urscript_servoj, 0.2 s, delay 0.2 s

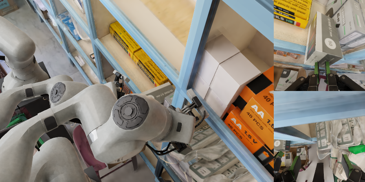R joints -3 -62 -7 -159 -3 124 -5, 349 -355 275, 46 0 -89, 0 -100 -1, 88. L joints 22 -81 -97 -142 -90 150 -39, 333 -141 80, 73 -20 -65, 19 -86 48, 16. Camera 98 -555 1050, 24 43 -87, 87 -49 0
servoj([-0.0492, -1.0839, -0.1179, -2.7833, -0.0494, 2.1697, -0.0941]) # right
rq_move(0) # right
servoj([0.3896, -1.4162, -1.6918, -2.4869, -1.5698, 2.6238, -0.6762]) # left
rq_move(207) # left

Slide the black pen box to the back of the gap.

servoj([0.5729, -1.3993, -1.7178, -2.3947, -1.7360, 2.6049, -0.4461]) # left
rq_move(206) # left
